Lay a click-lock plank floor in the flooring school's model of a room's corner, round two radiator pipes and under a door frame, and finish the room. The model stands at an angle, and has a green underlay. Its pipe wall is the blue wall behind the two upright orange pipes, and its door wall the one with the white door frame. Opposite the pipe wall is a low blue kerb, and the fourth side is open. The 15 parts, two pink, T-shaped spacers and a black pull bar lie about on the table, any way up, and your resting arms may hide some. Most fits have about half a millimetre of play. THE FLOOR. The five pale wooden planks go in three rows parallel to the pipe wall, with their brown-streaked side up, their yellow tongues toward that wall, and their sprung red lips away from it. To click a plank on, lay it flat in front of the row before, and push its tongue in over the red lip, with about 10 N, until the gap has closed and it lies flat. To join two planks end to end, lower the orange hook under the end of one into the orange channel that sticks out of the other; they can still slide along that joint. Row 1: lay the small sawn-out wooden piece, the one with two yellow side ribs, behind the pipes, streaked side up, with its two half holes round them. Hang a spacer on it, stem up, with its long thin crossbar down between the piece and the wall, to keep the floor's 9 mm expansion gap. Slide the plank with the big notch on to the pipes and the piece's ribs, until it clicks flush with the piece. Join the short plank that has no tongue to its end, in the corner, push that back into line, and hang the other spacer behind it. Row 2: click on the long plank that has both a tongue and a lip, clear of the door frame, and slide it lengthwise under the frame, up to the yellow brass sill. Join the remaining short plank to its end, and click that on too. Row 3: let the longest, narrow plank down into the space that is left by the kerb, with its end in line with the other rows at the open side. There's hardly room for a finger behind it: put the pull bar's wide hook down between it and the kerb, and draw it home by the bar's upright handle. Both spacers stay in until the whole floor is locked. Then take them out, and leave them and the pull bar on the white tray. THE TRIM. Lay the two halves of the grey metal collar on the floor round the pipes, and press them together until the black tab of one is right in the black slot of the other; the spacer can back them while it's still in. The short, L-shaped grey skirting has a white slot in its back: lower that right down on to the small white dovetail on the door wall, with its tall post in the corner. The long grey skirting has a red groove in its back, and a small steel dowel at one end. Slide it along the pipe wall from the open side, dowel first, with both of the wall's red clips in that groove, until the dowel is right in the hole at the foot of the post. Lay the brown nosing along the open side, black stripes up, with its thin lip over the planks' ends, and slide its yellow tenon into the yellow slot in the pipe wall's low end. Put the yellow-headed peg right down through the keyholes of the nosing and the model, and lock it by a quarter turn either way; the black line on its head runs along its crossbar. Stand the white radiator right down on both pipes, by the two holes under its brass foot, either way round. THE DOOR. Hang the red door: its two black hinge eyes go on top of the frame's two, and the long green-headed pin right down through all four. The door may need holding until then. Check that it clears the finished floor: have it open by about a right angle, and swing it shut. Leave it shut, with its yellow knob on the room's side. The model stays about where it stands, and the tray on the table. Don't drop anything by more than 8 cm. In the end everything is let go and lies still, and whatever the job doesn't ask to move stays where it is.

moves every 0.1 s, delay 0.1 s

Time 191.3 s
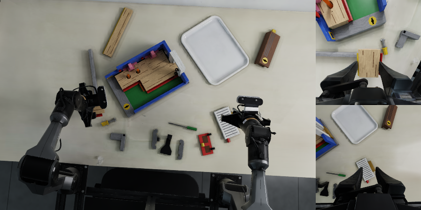C582 R576794283503592540600501490037 L440813293513599503520500402059

L571480527499480501490
L573488521499480501490
L567500514500482500490
L560509510501484500490
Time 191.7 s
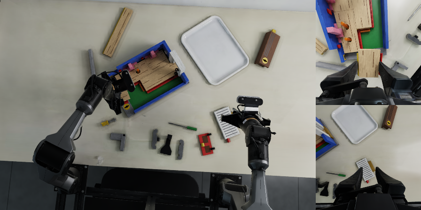C582 R576794283503592540600501490037 L468808302512599504541499409059

L540519509501489500490
L523525509501493500490
L510521511503496500490
L505515512504498499490
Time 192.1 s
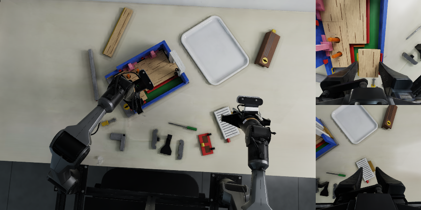C582 R576794283503592540600501490037 L478816302510599502549497413059

L502506509503499499490
L500501507
L499498505
L500497504
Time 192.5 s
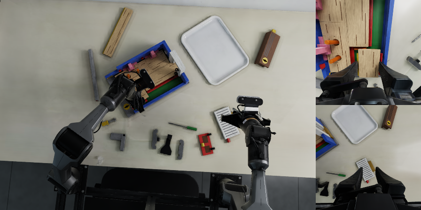C582 R576794283503592540600501490037 L478819303511599504550498413059

L500497504
L500497504
L500497504
L500497504
L500497504
L500497504
L500497503
L499498503
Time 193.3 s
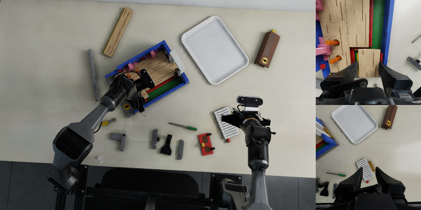C582 R576794283503592540600501490037 L479819304511599504550498413059

L500497503
L500497503
L499498503
L499498503
L499497503
L499497502
L499497502
L499498503
L498500503502500501490
L497503504
L498507503
L498512502
L498515501
L498516501
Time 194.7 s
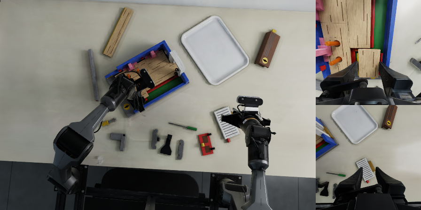C582 R576794283503592540600501490037 L478822304511599506550500413059

L499510501
L499505501
L500502501
L501501501
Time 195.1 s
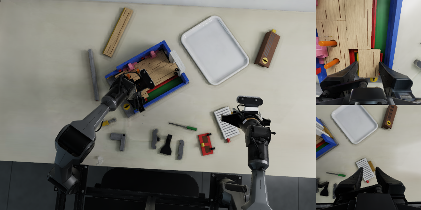C582 R576794283503592540600501490037 L478824305511599506550500413059

L500501501
hold
L499501502
hold
L500500502
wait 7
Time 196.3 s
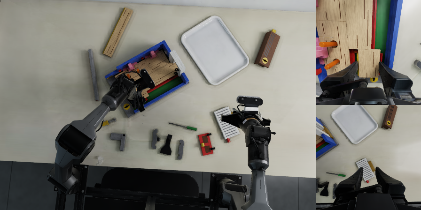C582 R576794283503592540600501490037 L479824305511599506550500413059

hold
L500500499500500500514
L500500499500500500507
hold
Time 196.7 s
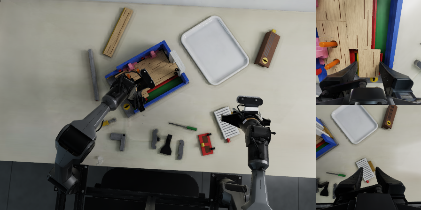C582 R576794283503592540600501490037 L479824305510599506550500413067

hold
L499490499
L498480499
L505475492508499500500
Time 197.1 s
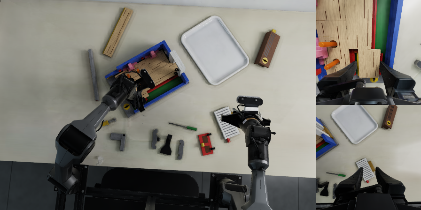C582 R576794283503592540600501490037 L479824305510599506550500413066

L513471486515499501500
L520482480519500499500
L523494478519501497500
L517503484514501496500
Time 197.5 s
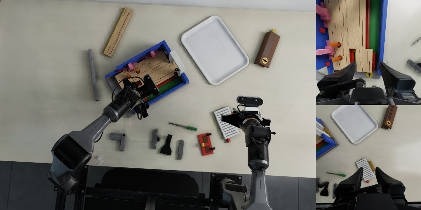C582 R576794283503592540600501490037 L483817299509597523549516414066

L511506491509501496500
L505502497505500496500
L502499500503499497500
L501496500
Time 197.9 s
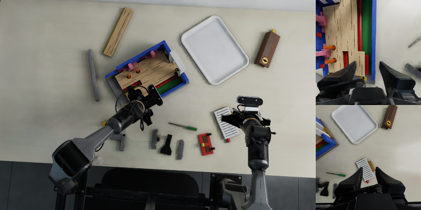C582 R576794283503592540600501490037 L486820297511595529549520415066

L500496500
L500496499
L500496499
L500497499
L500497499
L500497499
L500497499
L500497499
L500497499
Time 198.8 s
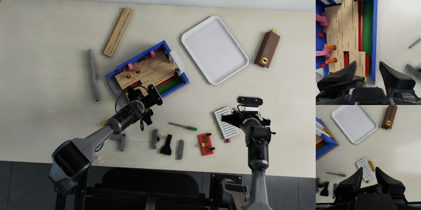C582 R576794283503592540600501490037 L486820297512595530549521415066

L500497499
hold
hold
hold
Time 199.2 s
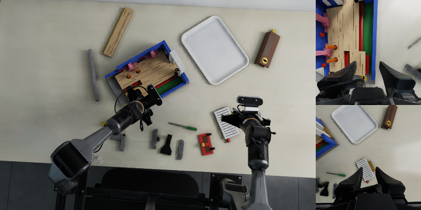C582 R576794283503592540600501490037 L486819297512594531550521416066

L500500500500500500460
L500500500500500500460
L500500500500500500460
L500500500500500500469
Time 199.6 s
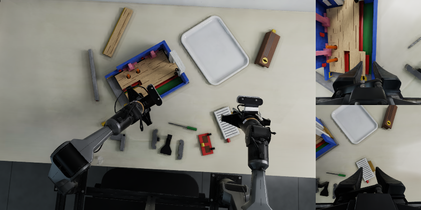C582 R576794283503592540600501490037 L486819297512594531550521416024

L500500500500500500482
hold
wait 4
L500504500
L501507500
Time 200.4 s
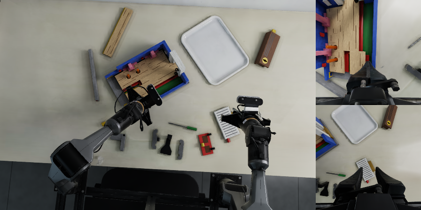C582 R576794283503592540600501490037 L486819297513594531550521416000

L501508500
L500510500
L499513500
L499515499
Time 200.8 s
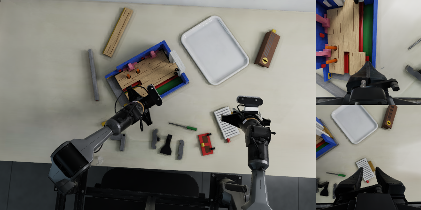C582 R576794283503592540600501490037 L486820297514594532550521416000

L499512499
L499509499
L499506499
L499506499
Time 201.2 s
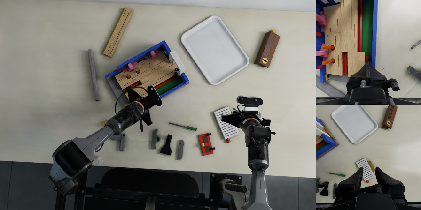C582 R576794283503592540600501490037 L486822297513594532550521416000

L499506499
L499506499
L499505499
L499505499
L499504499
L500504499
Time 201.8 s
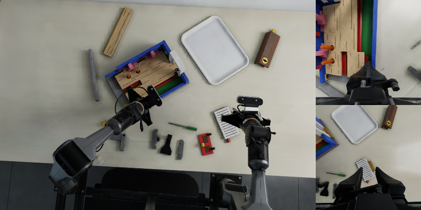C582 R576794283503592540600501490037 L486822297513594531550521416000

L499504499
L499504499
L499503500
L499503500
L500503500
L499503500
L499503500
L500503500
L500503500
L499503500
L499503500
L500503500
L500503500
L500503500
L500503500
L500502500
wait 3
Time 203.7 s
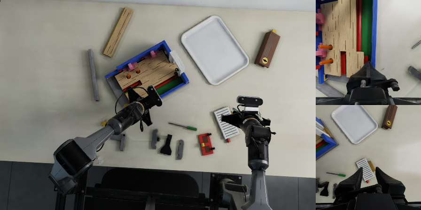C582 R576794283503592540600501490037 L486823297512594531550521416000

L496501507
L492501514
L490501519
L490499523
L492499521
L493500519
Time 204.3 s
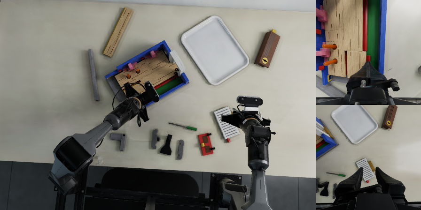C582 R576794283503592540600501490037 L482824303511595530549521415000

L496499513
L496499511
L496499510
L496499510
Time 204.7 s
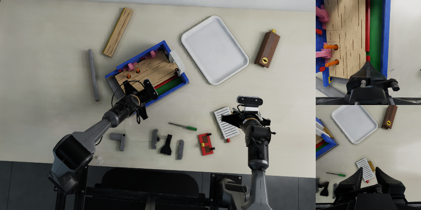C582 R576794283503592540600501490037 L482824303513595529549520415000

L500497504
L504496498
L504496498
L503496499
L502496500
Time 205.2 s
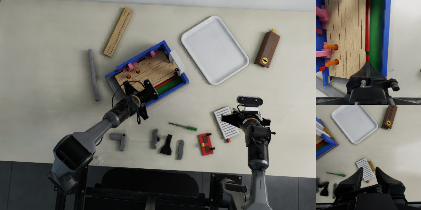C582 R576794283503592540600501490037 L482824303512595530549520415000

L501496501
L500496501
L500496501
L500497501
L500496501
L500496501
L500496501
L500496501
L500497501
L500497501
L499498503
L498499505
L497499507
L496500509
L495500511
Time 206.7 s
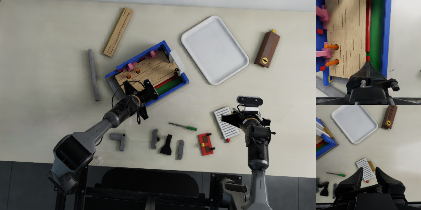C582 R576794283503592540600501490037 L482824303512595530549521415000

L494500513
L495500513
L495500512
L496500510
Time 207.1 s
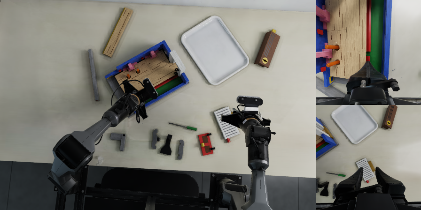C582 R576794283503592540600501490037 L482824304513595529548520415000

L496500510
L501499503
L505496495
L505497496
L503497498
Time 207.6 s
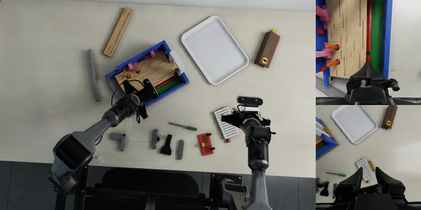C582 R576794283503592540600501490037 L482824303512595530550520416000

L501498499
L500498500
L500498500
L500498499
L500498500
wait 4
L501490497
L502482496
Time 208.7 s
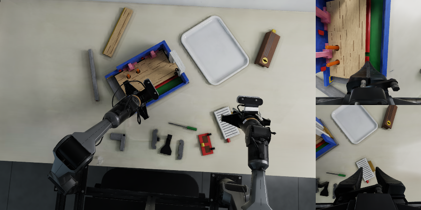C582 R576794283503592540600501490037 L483823303513594531550521416000

L502471507500497499500
L503464519500494497500
L501461544500488494500
L496462563500483491500
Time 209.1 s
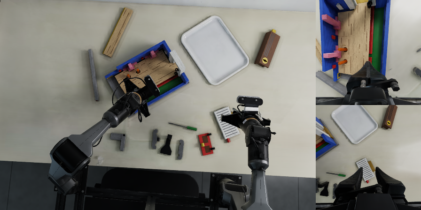C582 R576794283503592540600501490037 L484812309514593533555521419000

L488471575499480489500
L481481577499480489500
L474491576499481489500
L469496576499481488500
